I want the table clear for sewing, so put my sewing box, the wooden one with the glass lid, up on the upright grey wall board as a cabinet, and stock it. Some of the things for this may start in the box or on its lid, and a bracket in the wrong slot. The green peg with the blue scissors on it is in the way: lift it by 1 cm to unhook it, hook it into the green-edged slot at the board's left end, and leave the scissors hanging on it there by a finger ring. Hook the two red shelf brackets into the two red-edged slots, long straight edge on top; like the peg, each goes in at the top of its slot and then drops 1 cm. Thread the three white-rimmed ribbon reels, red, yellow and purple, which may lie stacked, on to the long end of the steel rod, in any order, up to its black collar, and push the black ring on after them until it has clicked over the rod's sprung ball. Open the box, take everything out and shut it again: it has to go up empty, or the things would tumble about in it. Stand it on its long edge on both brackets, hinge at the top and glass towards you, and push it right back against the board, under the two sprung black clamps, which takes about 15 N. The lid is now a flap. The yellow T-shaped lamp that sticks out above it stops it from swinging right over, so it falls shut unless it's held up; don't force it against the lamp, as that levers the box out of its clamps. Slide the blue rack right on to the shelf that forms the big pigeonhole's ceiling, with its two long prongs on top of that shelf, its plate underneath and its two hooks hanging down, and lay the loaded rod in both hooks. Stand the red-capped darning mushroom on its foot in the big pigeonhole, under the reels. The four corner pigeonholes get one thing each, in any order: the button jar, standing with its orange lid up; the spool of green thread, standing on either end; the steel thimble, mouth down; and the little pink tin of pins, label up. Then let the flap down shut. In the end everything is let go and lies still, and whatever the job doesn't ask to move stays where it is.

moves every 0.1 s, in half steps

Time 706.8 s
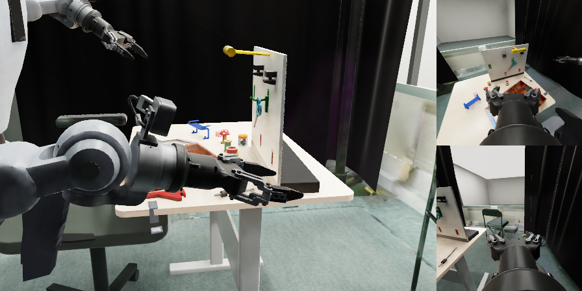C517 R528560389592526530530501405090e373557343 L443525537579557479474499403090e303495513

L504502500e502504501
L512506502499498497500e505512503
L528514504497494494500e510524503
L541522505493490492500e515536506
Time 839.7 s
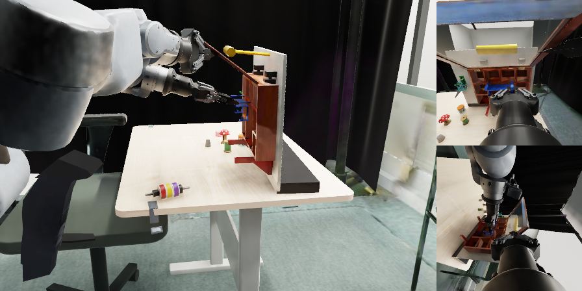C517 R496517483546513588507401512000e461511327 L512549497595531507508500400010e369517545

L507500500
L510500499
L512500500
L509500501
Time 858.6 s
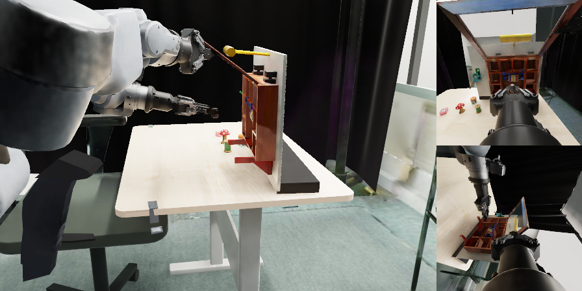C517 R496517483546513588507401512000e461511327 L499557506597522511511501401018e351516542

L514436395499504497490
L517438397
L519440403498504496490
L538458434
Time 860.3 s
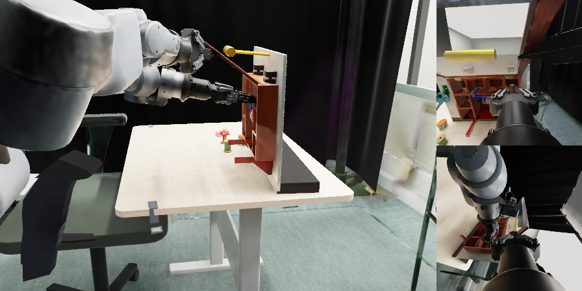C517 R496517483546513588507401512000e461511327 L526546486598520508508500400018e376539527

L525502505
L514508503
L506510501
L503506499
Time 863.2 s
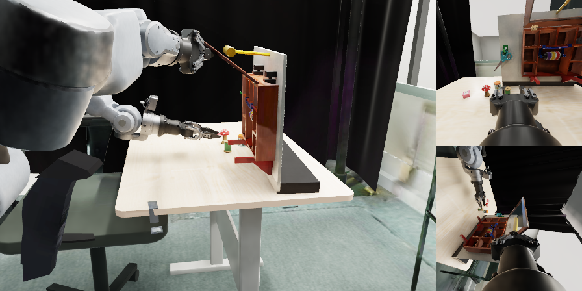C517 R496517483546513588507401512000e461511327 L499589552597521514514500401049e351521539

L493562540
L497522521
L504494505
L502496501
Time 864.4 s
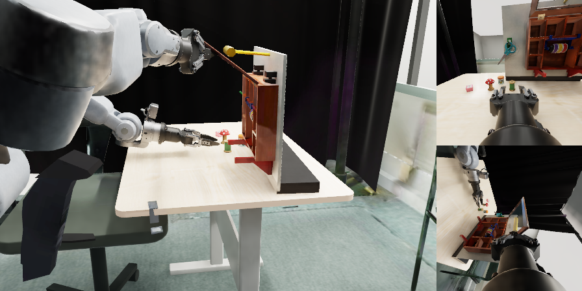C517 R496517483546513588507401512000e461511327 L499594556597521515515500401049e354525536

L525512505
L531516502
L530520501
L530518501500500500494
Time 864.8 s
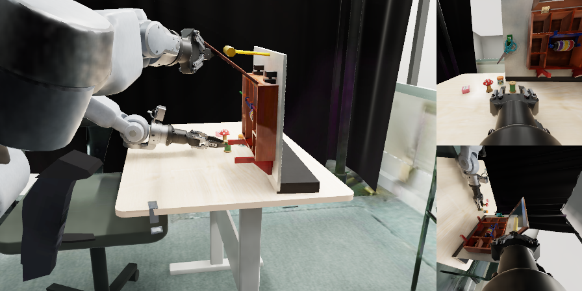C517 R496517483546513588507401512000e461511327 L505596557597521515515500401048e358529535

L529518502500500500494
L516514500500500500462
L505508499499500502465
L499506497499500502476
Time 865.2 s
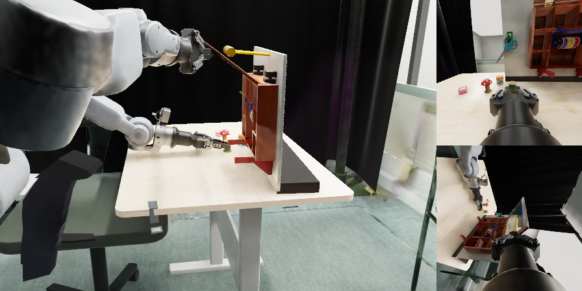C517 R496517483546513588507401512000e461511327 L508598558597521515516500401022e361531533

L499504497500500500488
L499504497500500500488
L499504497500500500488
L499504497
L499504497
L499504497
L499504497
L498504499
L498504499
L498502499
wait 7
L499474497
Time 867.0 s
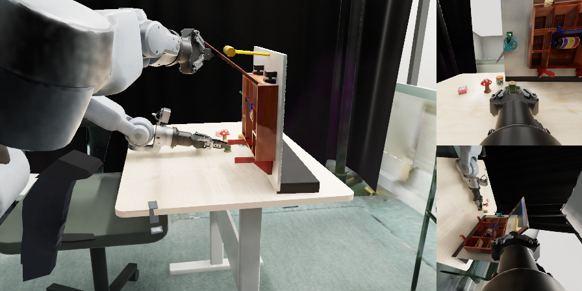C517 R496517483546513588507401512000e461511327 L508598557597521515516500401022e361530534

L499444497
L503410483
L506390469
L504390440500504496490
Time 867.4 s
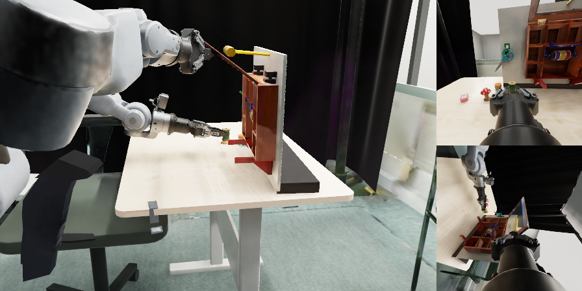C517 R496517483546513588507401512000e461511327 L506585552596523515516500401022e356523539

L502394425500504496490
L501412406500504496490
L499432393500504496490
L497454385499506495490
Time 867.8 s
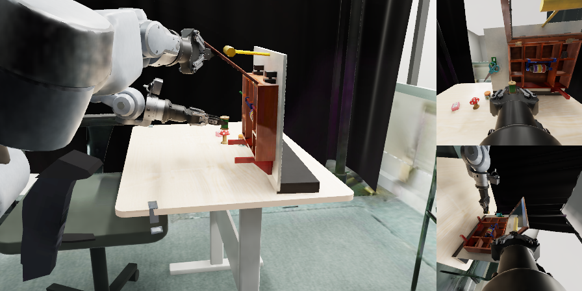C517 R496517483546513588507401512000e461511327 L505572534596523513513501401022e352518541

L495468380499506495490
L492482378
L494484374498504496490
L497486376498504496490
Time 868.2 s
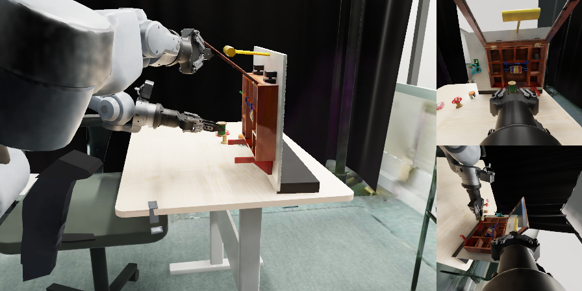C517 R496517483546513588507401512000e461511327 L502571510597523510510501401023e351525536

L497490381499504495490
L500500387499504495490
L501512394e508562442
L527508433e524556449
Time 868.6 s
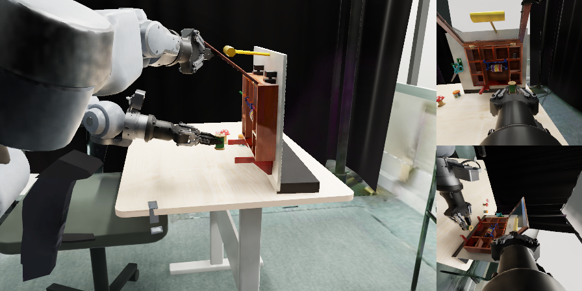C517 R496517483546513588507401512000e461511327 L501574487597522508508501400023e353536526

L554506466
L581496500
L590496508
L558490515
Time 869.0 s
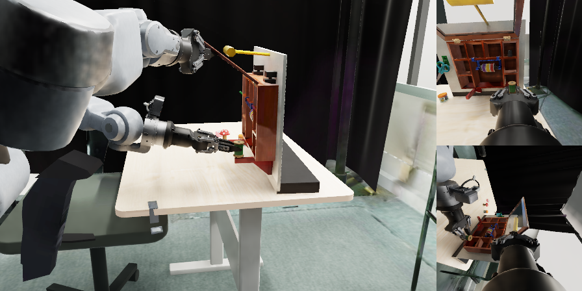C517 R496517483546513588507401512000e461511327 L514576484597522507508500400023e362543521

L525486512
L508490507
L506488506
L506488506
L506488506
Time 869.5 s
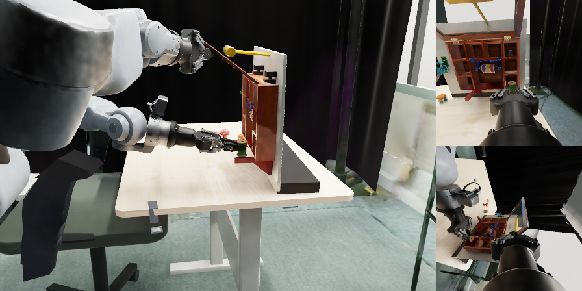C517 R496517483546513588507401512000e461511327 L516576485597522508508501400023e364544520

L506488506
L504492505
L502496504
hold
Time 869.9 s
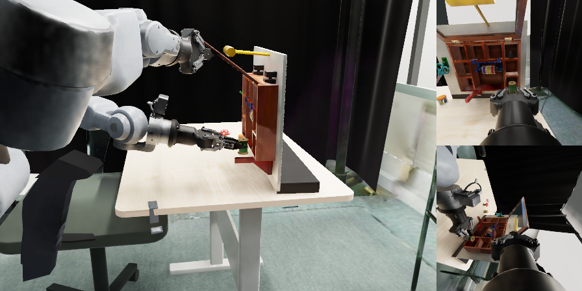C517 R496517483546513588507401512000e461511327 L516575485597521508508500400023e364544520

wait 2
L520500502
L540500502
L548500500
L546504501
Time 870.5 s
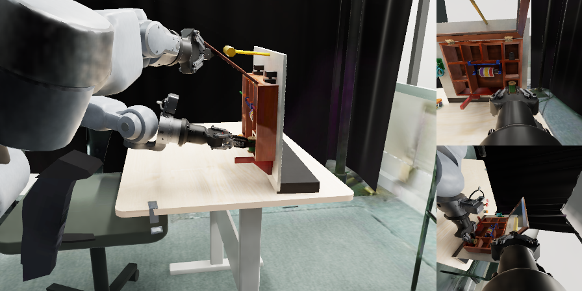C517 R496517483546513588507401512000e461511327 L524574486598520509509500400023e369546518

L535508499
L527508502
L513512498
L505514499
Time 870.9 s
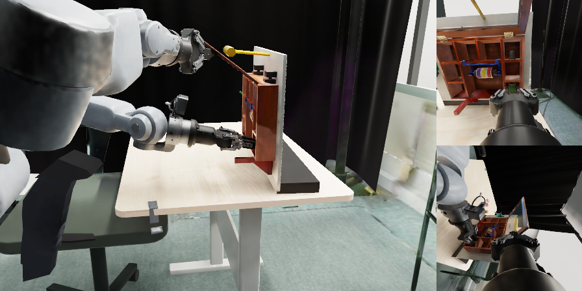C517 R496517483546513588507401512000e461511327 L528576487598520509509500400023e373547517

L500512496
L500506496
L500502496
L500502496
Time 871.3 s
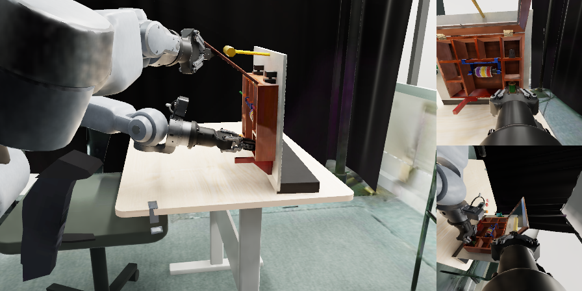C517 R496517483546513588507401512000e461511327 L528576487598520509509500400023e374547517

L499502497
hold
hold
L498502499500502500514
L497502498500502500511
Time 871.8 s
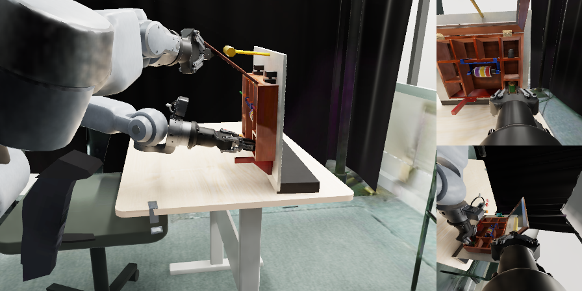C517 R496517483546513588507401512000e461511327 L528577486598520508508500400028e373547517

L477502500500500500508
L460500498
L436496498
L422490499
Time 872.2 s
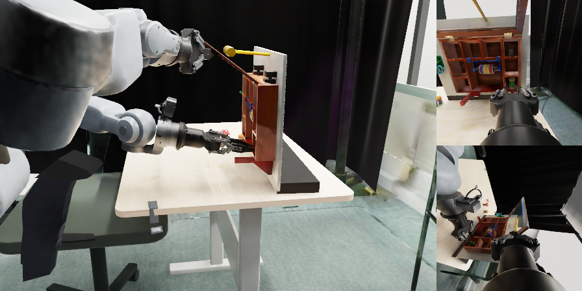C517 R496517483546513588507401512000e461511327 L519577486598521508508500400032e366544520

L433482533
L451474566
L470468605501496498508
L478472614500496500508
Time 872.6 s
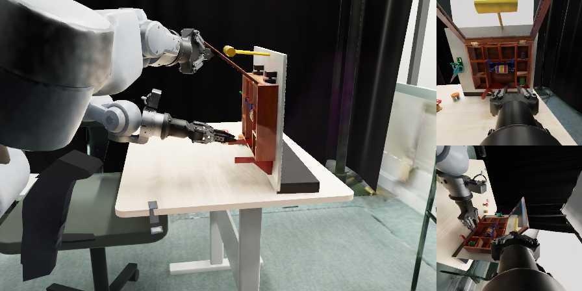C517 R496517483546513588507401512000e461511327 L509573500597521508509499400036e357534529

L482480624502496501505
L483484626
L480494627
L481496630503496499500
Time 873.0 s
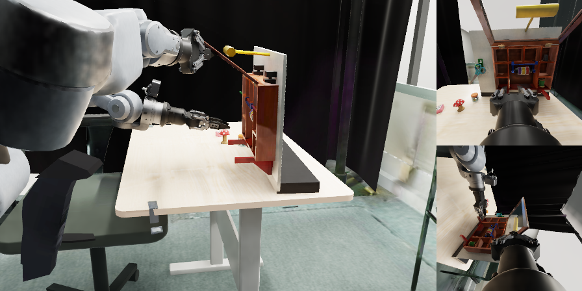C517 R496517483546513588507401512000e461511327 L506571524597521510510499401039e352521538

L480498631e482452524
L481500630502496501500
L481506630
L482510624503496499500
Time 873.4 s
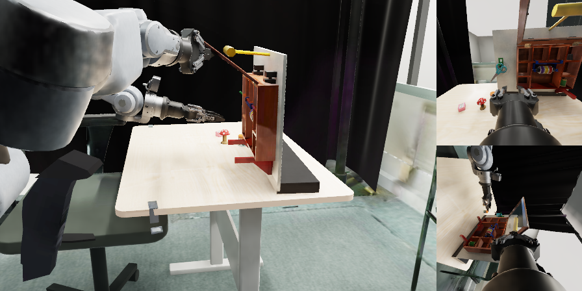C517 R496517483546513588507401512000e461511327 L502572548597521511512499401039e350514542

L482528616
L484540608502496501500
L485558599
L486572589500496500500
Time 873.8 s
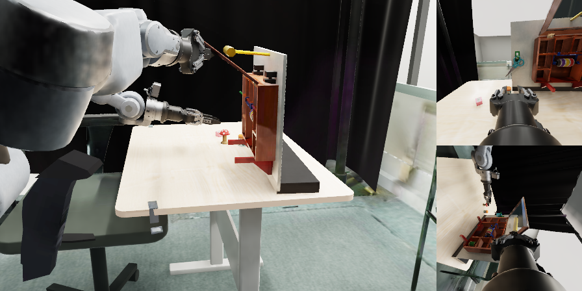C517 R496517483546513588507401512000e461511327 L499581568597521513513500401039e352516542

L486588582
L488588581500496500500
L493554553
L497518526
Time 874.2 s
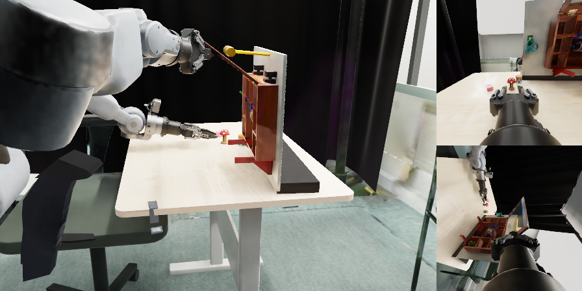C517 R496517483546513588507401512000e461511327 L497595580596522515515499401039e358525537

L504494505
L503494499
hold
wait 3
L518508505
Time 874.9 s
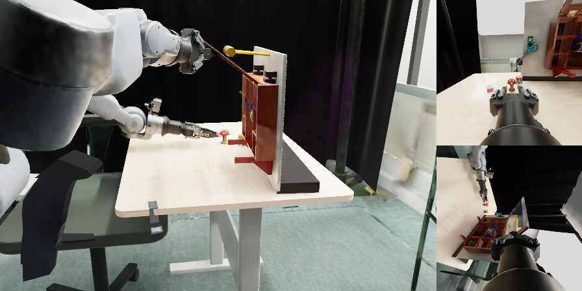C517 R496517483546513588507401512000e461511327 L498595580597521514515500401039e359526537

L535516506
L545522505500498500494
L544524507500498500494
L527516506500500500462
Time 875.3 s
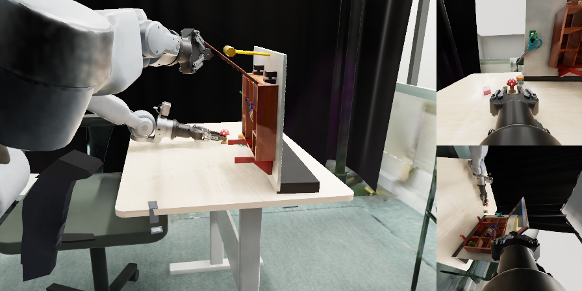C517 R496517483546513588507401512000e461511327 L506598581597521515515500401029e366531535

L507508504500500500466
L499506502500500500478
L499504497499500502487
L500504496499500502487
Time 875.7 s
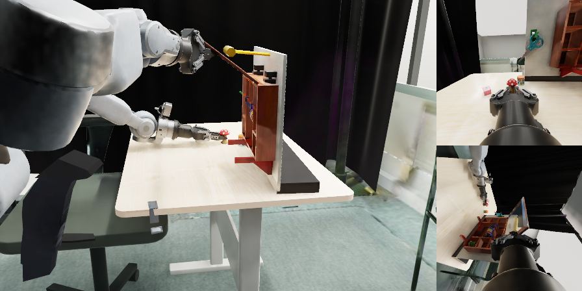C517 R496517483546513588507401512000e461511327 L506598582597521515515500401015e367531535

L500504496499500502487
hold
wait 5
L498474499
L499444497
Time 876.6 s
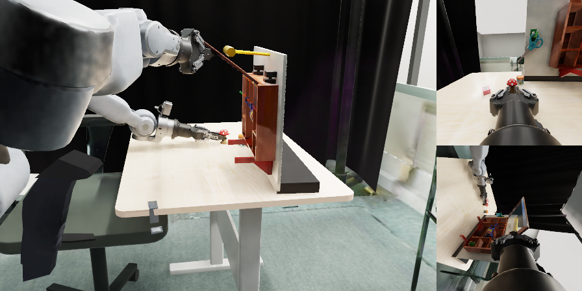C517 R496517483546513588507401512000e461511327 L506597581596523515516500401015e365529536

L501412482
L504396465
L503398435500504496490
L500400419500506496490
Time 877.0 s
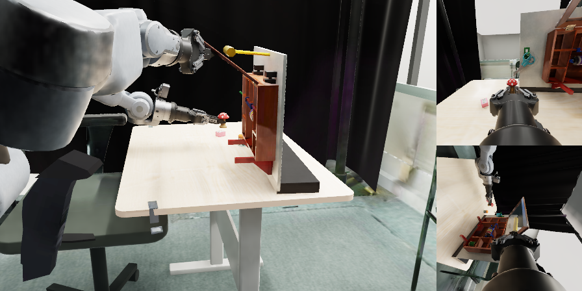C517 R496517483546513588507401512000e461511327 L505579573596523515516500401015e356519542

L499420401500506496490
L500438392501506498490
L496462378499506497490
L496470378500506496490
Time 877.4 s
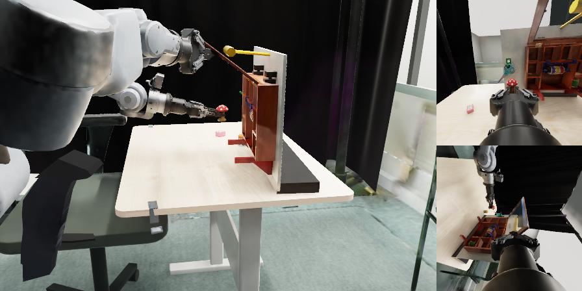C517 R496517483546513588507401512000e461511327 L504570552597522513513501401015e351512544

L495484372499506497490
L493492371
L495494372497504498490
L495500372497506498490
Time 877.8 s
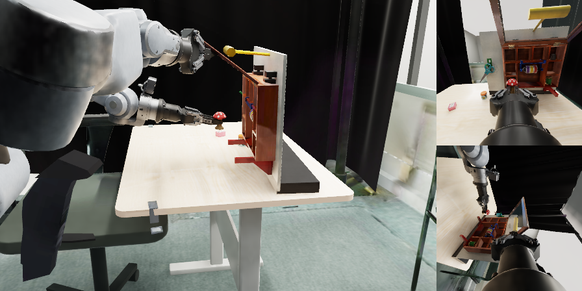C517 R496517483546513588507401512000e461511327 L501571527597523510510501401015e349517540

L499504382499506497490
L501514390e499560458
L528512426e517562459
L552508461
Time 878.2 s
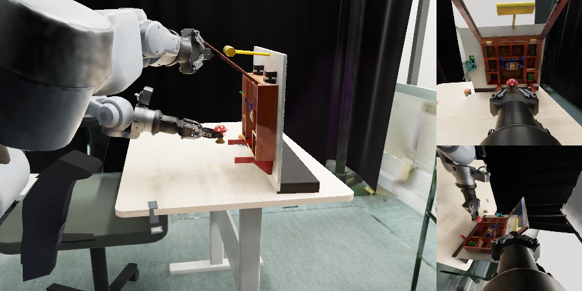C517 R496517483546513588507401512000e461511327 L504575508597523508508500400015e351528533

L578496496
L587500506
L558492512
L522492510
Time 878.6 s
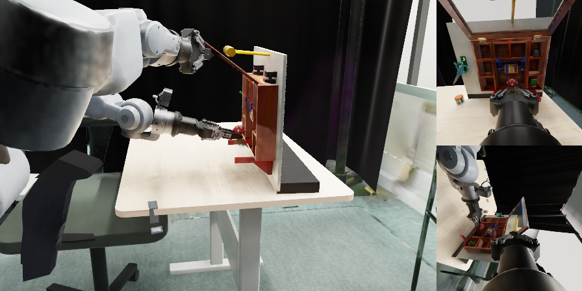C517 R496517483546513588507401512000e461511327 L516576508597522508508500400015e359535529

L504496505
L503494502
L505492503
L503492502
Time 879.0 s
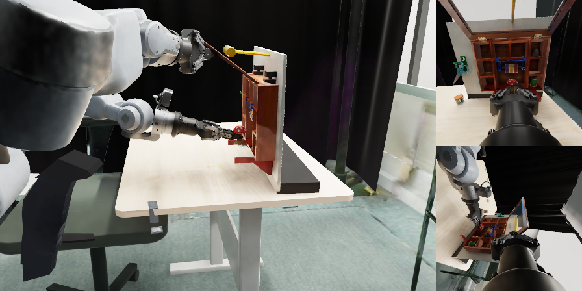C517 R496517483546513588507401512000e461511327 L516576508597522508508500400015e360535529

L502494504
L501496503
hold
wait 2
L520500502
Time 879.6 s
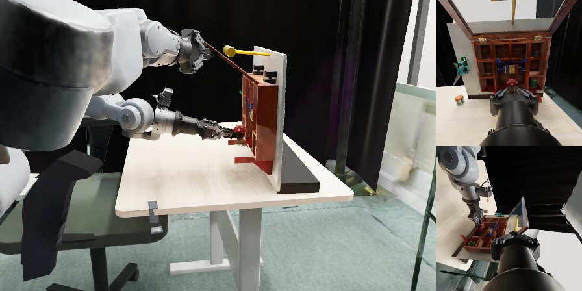C517 R496517483546513588507401512000e461511327 L517575509597521508508500400015e360536529

L539500504
L548500504
L544504504
L533508503
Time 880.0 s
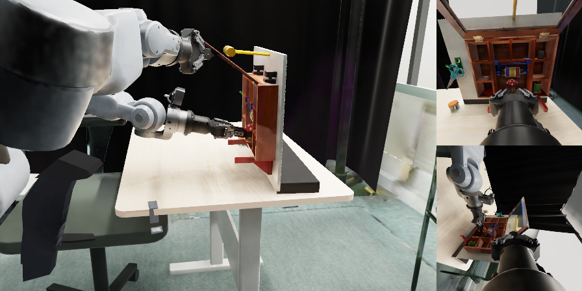C517 R496517483546513588507401512000e461511327 L525575510597521508508500400015e366538527

L525508501
L514512499
L507512500
L501510498
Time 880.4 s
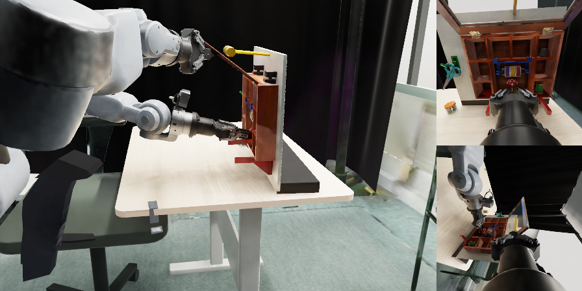C517 R496517483546513588507401512000e461511327 L528576510597521508508500400015e369540526

L499504497
hold
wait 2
L501502498500502500514
L503502499500502500511
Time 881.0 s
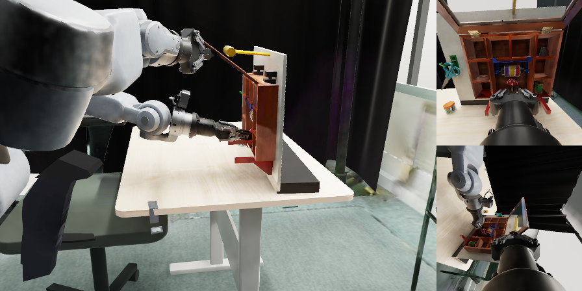C517 R496517483546513588507401512000e461511327 L528577510597521507508500400019e368539526

L484502500500500500509
L464500498
L437498496
L425494498
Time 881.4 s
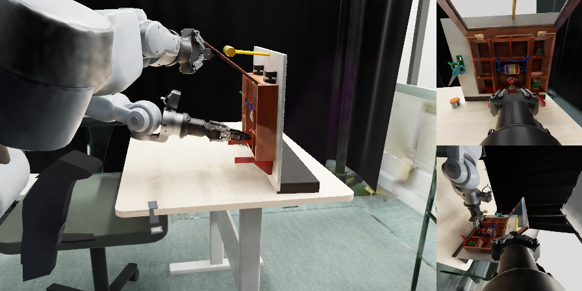C517 R496517483546513588507401512000e461511327 L519576509597521508508500400024e363536529

L438486524500500500519
L454476552500500500519
L481470590501496498527
L494476607500496500517
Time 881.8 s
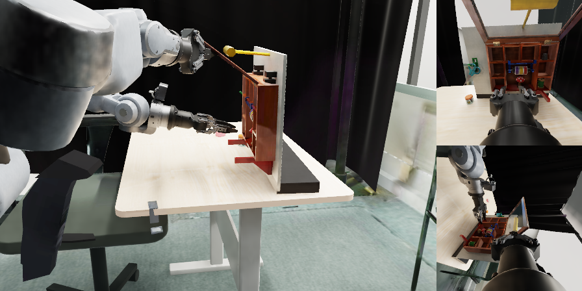C517 R496517483546513588507401512000e461511327 L512572521597521508509499400051e355528535

L499486622502496501511
L498492628504494500500
L498506624502494501500
L498512621
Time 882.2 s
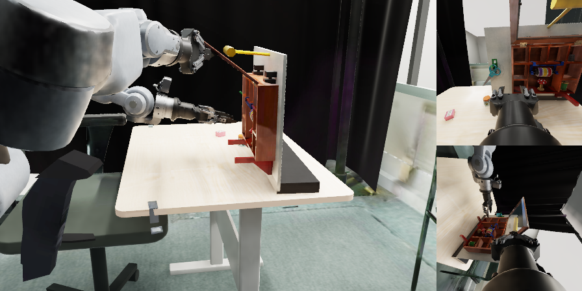C517 R496517483546513588507401512000e461511327 L512572543597521510511499401058e355522539

L498522616502494501500
L499530610503494499500
L499556590500496500500
L497576581
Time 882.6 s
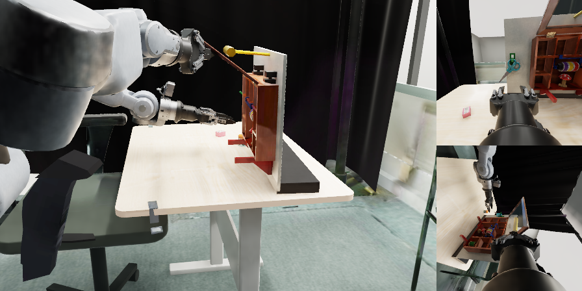C517 R496517483546513588507401512000e461511327 L512579562597520512513500401058e359524539

L498592568501496503500
L497596565501494503500
L498562540
L496524519
